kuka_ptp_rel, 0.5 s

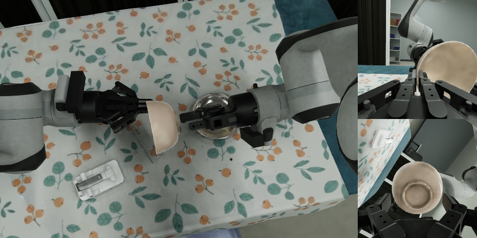R joints -15 23 1 -136 74 84 30, 418 -102 191, -4 100 0, -58 -2 82, 85. L joints 27 36 -31 -123 -73 100 102, 473 -23 188, -17 -99 2, -98 17 8, 4. Camera 132 -35 866, 40 -7 -91, -18 -98 0

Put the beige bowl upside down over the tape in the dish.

R: PTP_REL {A1 0.75, A2 -0.33, A3 0.78, A4 -0.57, A5 1.29, A6 0.82, A7 -0.03}
R: GRIP(85.0)
L: PTP_REL {A1 0.00, A2 -0.03, A3 0.00, A4 -0.05, A5 -0.03, A6 0.00, A7 0.02}
L: GRIP(0.0)
